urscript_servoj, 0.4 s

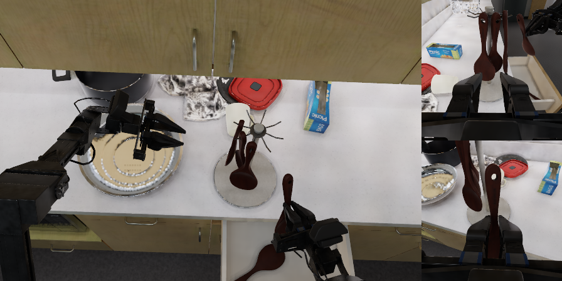R joints 18 4 73 -1 -55 2, 323 -188 210, 88 27 -39, 28 -96 -4, 11. L joints -1 40 -5 -79 84 127, 474 81 244, -5 -98 -20, -100 5 1, 29. Camera 59 4 1021, 47 0 -88, 4 -100 2
servoj([0.3063, 0.0646, 1.2799, -0.0120, -0.9550, 0.0373]) # right
rq_move(211) # right
servoj([-0.0218, 0.7041, -0.0822, -1.3868, 1.4665, 2.2086]) # left
rq_move(141) # left

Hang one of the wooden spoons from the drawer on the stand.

servoj([0.2622, 0.1515, 1.1538, -0.2030, -1.1063, 0.0420]) # right
rq_move(255) # right
rq_move(142) # left
